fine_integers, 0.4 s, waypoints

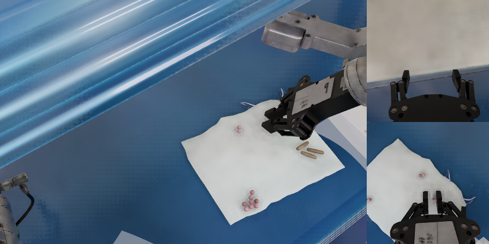R 426 -119 27, 50 37 -79, 61 -79 1, 12. L 569 235 119, 96 -13 -26, -13 -99 0, 70. Camera 172 210 563, 48 -34 -81, -57 -82 0
42581,-11875,2663,-26441,-9028,-9219,1242,56891,23502,11900,24275,-1624,18600,6980

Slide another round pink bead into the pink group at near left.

42853,-12192,1690,-26390,-9097,-9124,1228,56891,23503,11900,24275,-1624,18600,6980
